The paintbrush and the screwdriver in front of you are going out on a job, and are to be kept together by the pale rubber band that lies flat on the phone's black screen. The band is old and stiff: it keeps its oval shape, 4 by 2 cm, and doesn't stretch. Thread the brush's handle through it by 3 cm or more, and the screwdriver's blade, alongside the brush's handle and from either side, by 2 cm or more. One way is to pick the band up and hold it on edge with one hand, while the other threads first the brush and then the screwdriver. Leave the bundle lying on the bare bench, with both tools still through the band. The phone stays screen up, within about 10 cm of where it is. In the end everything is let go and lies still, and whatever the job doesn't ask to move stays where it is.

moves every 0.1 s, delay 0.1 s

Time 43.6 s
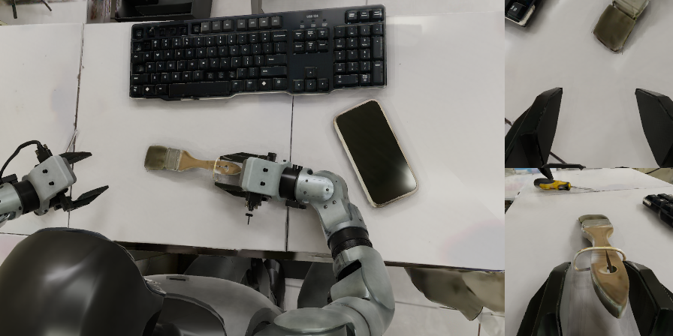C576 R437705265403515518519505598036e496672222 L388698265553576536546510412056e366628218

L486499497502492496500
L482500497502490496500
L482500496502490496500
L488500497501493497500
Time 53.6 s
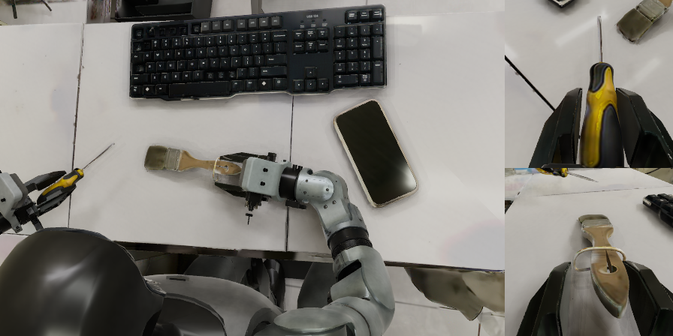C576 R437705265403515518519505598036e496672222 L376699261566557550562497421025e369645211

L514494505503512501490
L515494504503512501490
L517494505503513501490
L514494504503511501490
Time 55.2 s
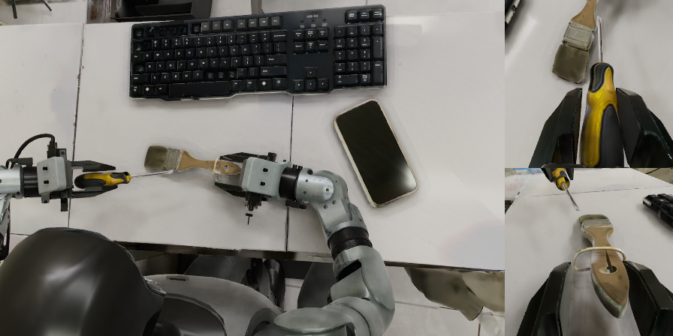C576 R437705265403515518519505598036e496672222 L396699261581558506509497400025e370649221

L514497503503507500490
L513497504503503499490
L512497505503501499490
L510496505
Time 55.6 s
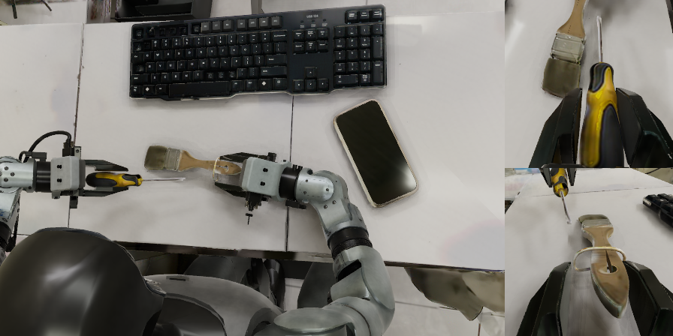C576 R437705265403515518519505598036e496672222 L401700261581559499501497400025e370650222

L510496505
L509495505503500499490
L507495505503500499490
L506495505503500499490
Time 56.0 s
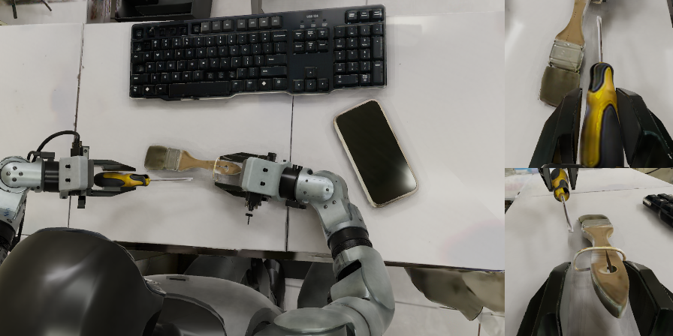C576 R437705265403515518519505598036e496672222 L404700261581559499501496400025e370649222

L506495506503500499490
L506495505503500499490
L506495505503500499490
L506495505504500499490
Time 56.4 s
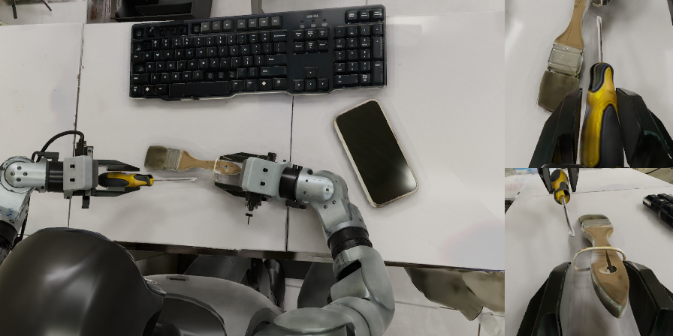C576 R437705265403515518519505598036e496672222 L405700261581559499501496400025e370649222

L506495505503500499490
L505495505503501499490
L505495505503501499490
L505495506504500499490
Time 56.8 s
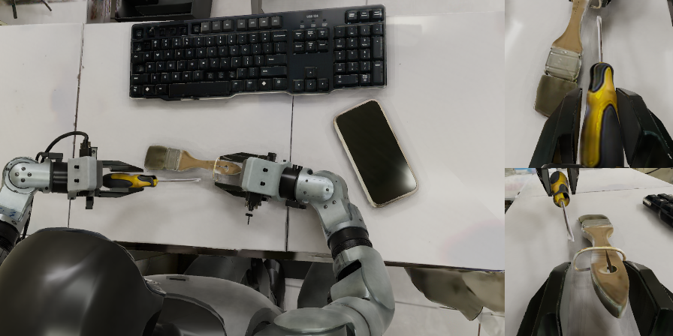C576 R437705265403515518519505598036e496672222 L407701260581559498501496400025e370649222

L506494507504500499490
L506494506504500499490
L506495505503500499490
L506495506503500499490
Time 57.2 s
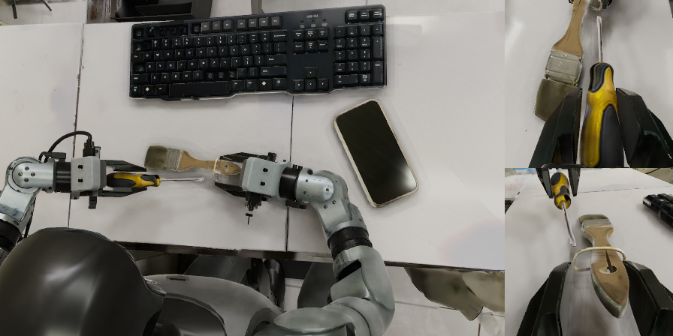C576 R437705265403515518519505598036e496672222 L408701260581559499501496400025e370649222

L505495505503500499490
L505494506503500498490
L504493506504501498490
L502494506503500499490
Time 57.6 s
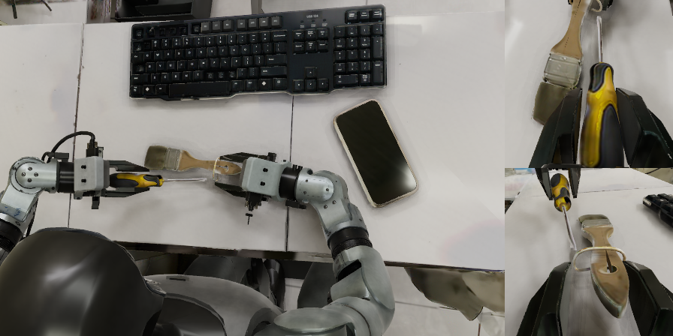C576 R437705265403515518519505598036e496672222 L409701260581559499501496400025e370649222

L502494507504500499490
L502493507504500498490
L502494506503500499490
L501495504
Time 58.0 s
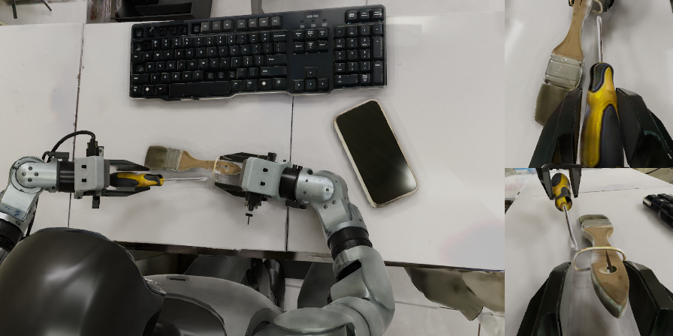C576 R437705265403515518519505598036e496672222 L409701261581559499501497400025e370649222

L501497503
L500498502
hold
hold
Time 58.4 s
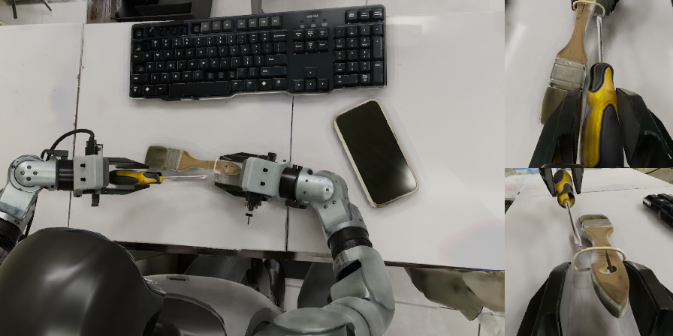C576 R437705265403515518519505598036e496672222 L410700262581559500501499400025e370649222

hold
hold
L503501499500501501490
L506502499500502503490
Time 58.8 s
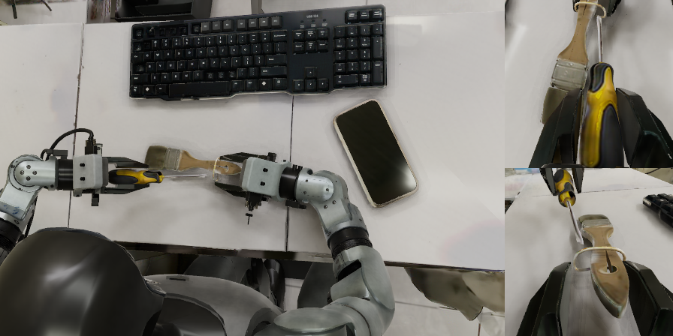C576 R437705265403515518519505598036e496672222 L410700262581559500501499400025e370649222

L506503499500502503490
L506504497500502503490
L506505497
L508504497
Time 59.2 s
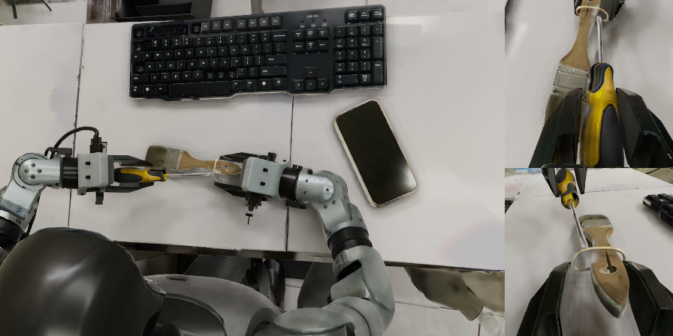C576 R437705265403515518519505598036e496672222 L412700262580560500501500400025e370649223

L508505497
L509504497
L508504497
L507504497
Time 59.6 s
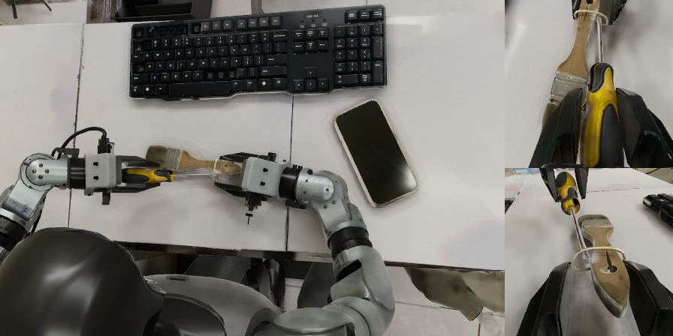C576 R437705265403515518519505598036e496672222 L414700262580560500501499400025e370649223

L506503498
L504503498
L504503498
L505503497
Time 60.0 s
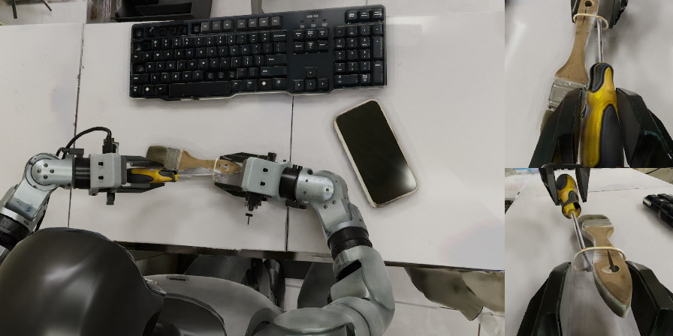C576 R437705265403515518519505598036e496672222 L416701262580561500501499400025e370649223

L506503497
L505503498
L505503498
L505503498
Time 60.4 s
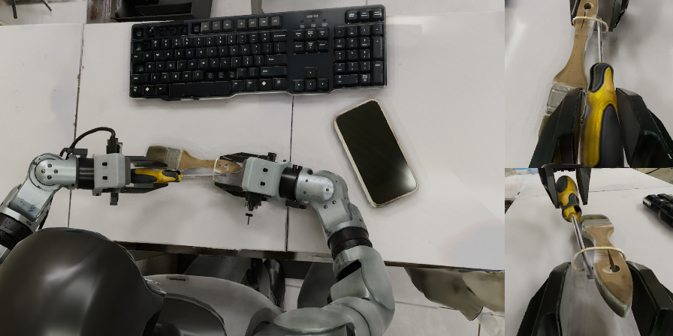C576 R437705265403515518519505598036e496672222 L417701262580561500501499400025e370650223

L505503497
L505503497
L505503498
L505503498
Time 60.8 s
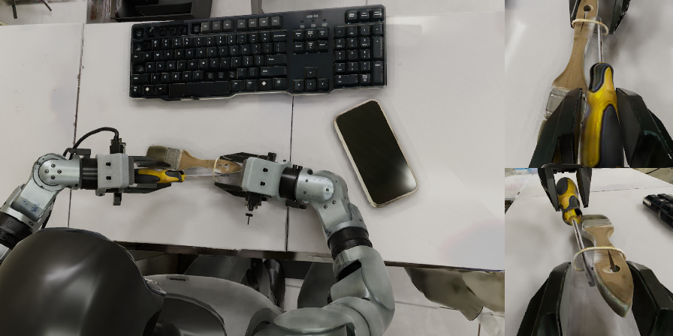C576 R437705265403515518519505598036e496672222 L419701262580561500501499400025e371650223

L505503498
L504503497
L503502497
L502502498
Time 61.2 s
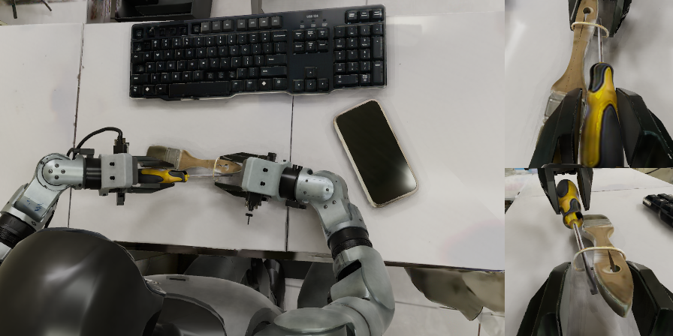C576 R437705265403515518519505598036e496672222 L420702262580561500501499400025e371651223

L502502498
L501502498
L501502497
L501501498
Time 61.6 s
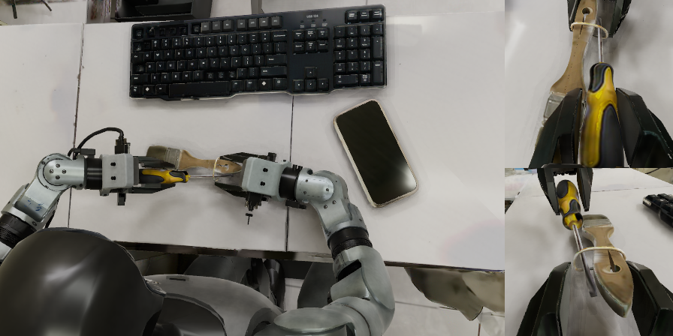C576 R437705265403515518519505598036e496672222 L420702262579561500500499400025e371651223

hold
hold
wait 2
R500502500500500498500 L501503500
R500504500500500496500 L501505500500499500490
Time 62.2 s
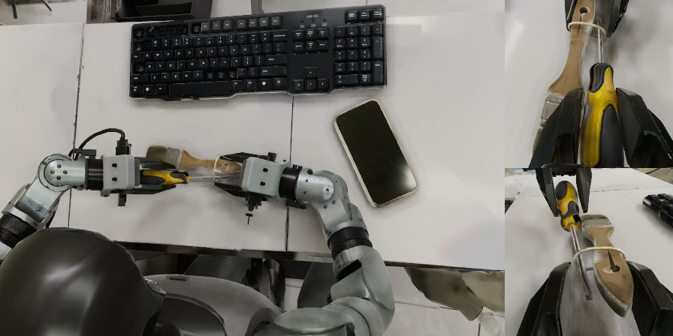C576 R437705265403515518519505598036e496672222 L420702261579561499500499400025e371651223

R500505500499500495500 L500506500
R500505499499500495500 L499504501
R500505499499500496500 L499504500
R500505498499500496500 L499505500
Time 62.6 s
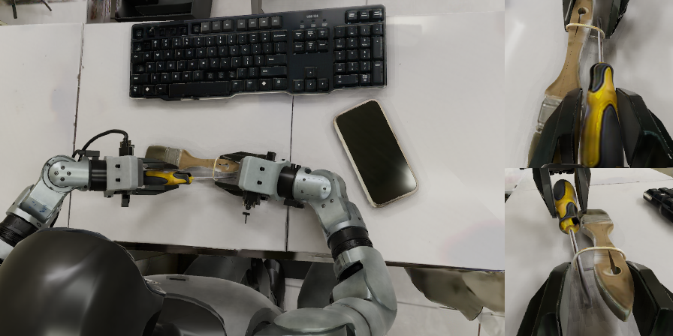C576 R437706265404520518519505598036e497672221 L421703261579561500500499400025e371652223

R501506499499500496500 L499505500500499500490
R501505499499500495500 L499504500
R501505499499500495500 L499504501
R501503499500500497500 L499504500
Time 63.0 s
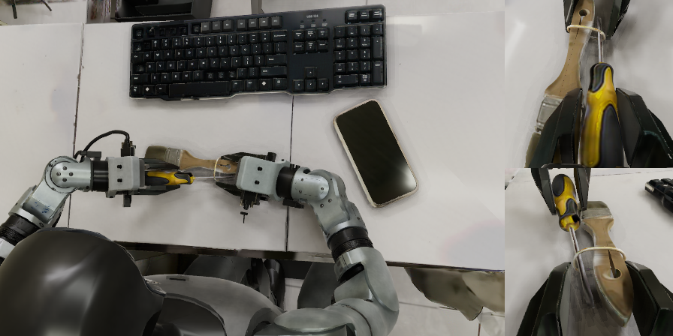C576 R437708265405525518520505598036e497672221 L421705261579561500501499400025e372653223

R500504499499500497500 L499504500
R501505499499500497500 L499504500
R501505499499499496500 L499504500499499500490
R501505499499499496500 L499504500
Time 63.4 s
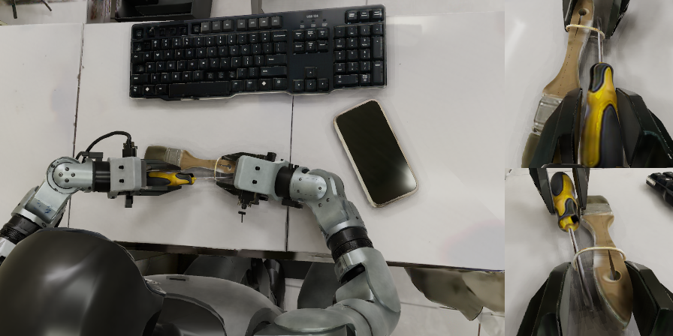C576 R437709265406528518520505598036e498672221 L421706261579561500501499400025e372654223

R501504499499500496500 L499503500
R500504499500500496500 L500503501
R500504499500500496500 L500504501
R501504499500500497500 L499503500
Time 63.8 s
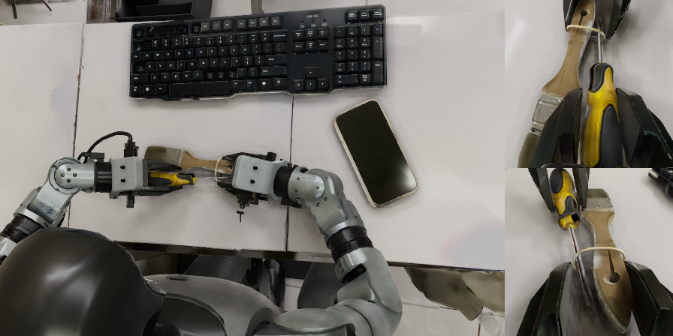C576 R437710265407532518520505598036e498671221 L421707261580560501502498400025e373655223

R501502499 L499502500
R501502499
R501502499
R501502499
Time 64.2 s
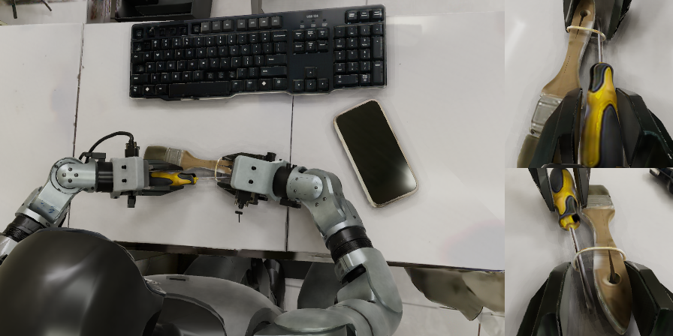C576 R437710265407533518520504598036e498671221 L421708261580560501502498400025e373655223

R501501499
hold
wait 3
R500500500500500500514 L500500500500500500514
R500500500500500500514 L500500500500500500514
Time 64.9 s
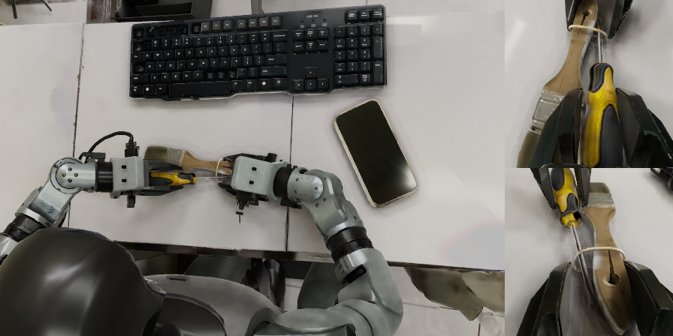C576 R437711264407534518520504598039e498671220 L421708261579561501502498400026e373655223

R500500500500500500509 L500500500500500500509
hold
hold
hold
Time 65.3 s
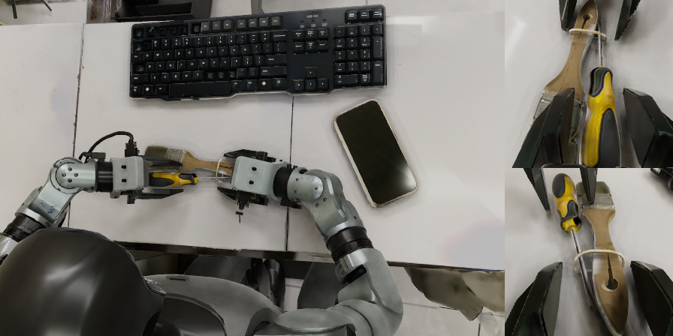C576 R437711264407534518520504598050e498671220 L421708261580561501502498400037e373655223

R502494500 L498494500
R503489499 L496488500
R504484500 L496483500
R504481501 L497481501
R503485502 L499485501
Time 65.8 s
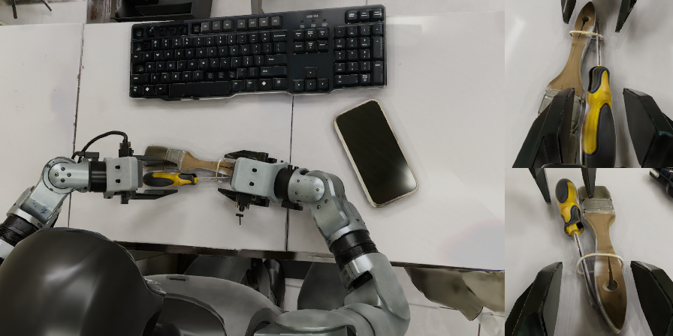C576 R438708264408534518520504598050e501671219 L420704261579562500501499400037e371652223

R505486501 L496487501
R508486501 L493487501
R511485500 L490485501
R510484500 L491483501
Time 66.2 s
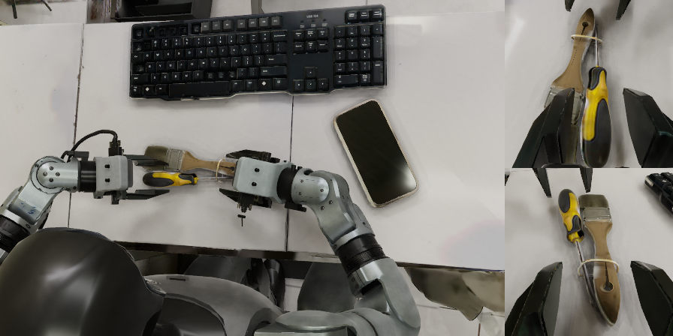C576 R441703263408535518520504598050e504670217 L417701261578562500502498400037e370648222

R511484500 L491483502
R511484501 L491483502
R511484501 L491483502
R509486501 L493486502
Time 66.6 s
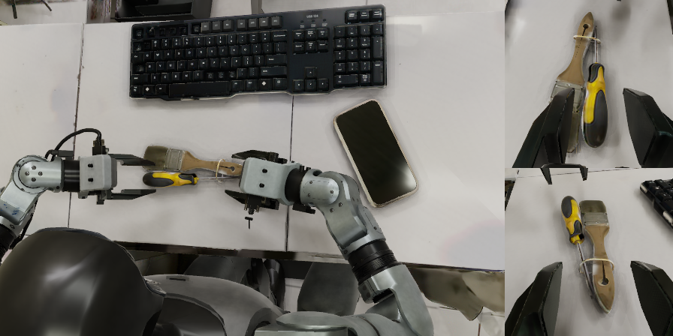C576 R444699263408534518520504598050e507668215 L413696261579562500502498400037e368644222

R506490501 L497490502
R503494502 L499494502
R502497502 L500497501
R502499502 L500497501
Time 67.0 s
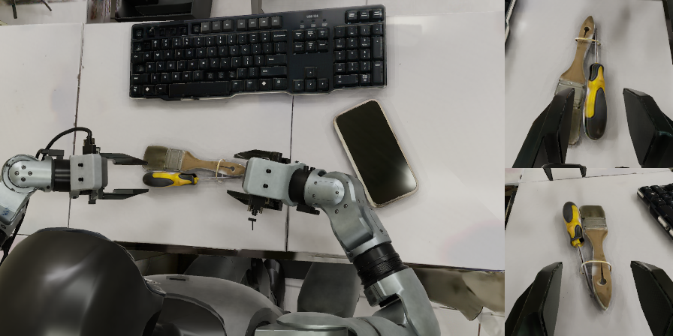C576 R446696263408534518520504598050e509667214 L412693261579561500502498400037e368642221

R502499502 L500498501
R502499502 L500498501
R502499502 L500498501
hold
hold
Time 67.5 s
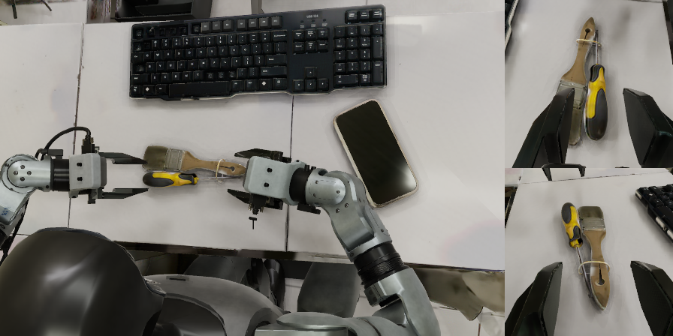C576 R446696263408533518521504598050e509667214 L412693261579561501502499400037e368642221

hold
hold
hold
hold
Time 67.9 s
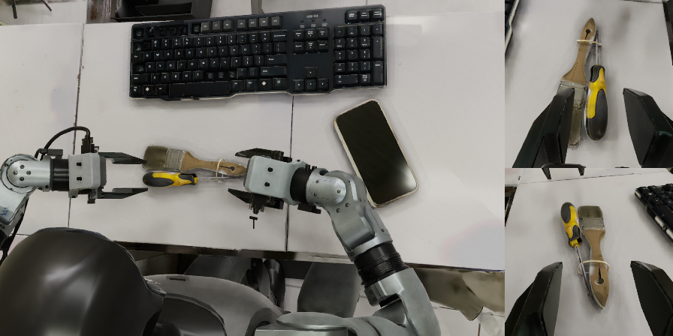C576 R446696263408534518521504598050e509667214 L412693261579561501502499400037e368641221

hold
hold
hold
hold
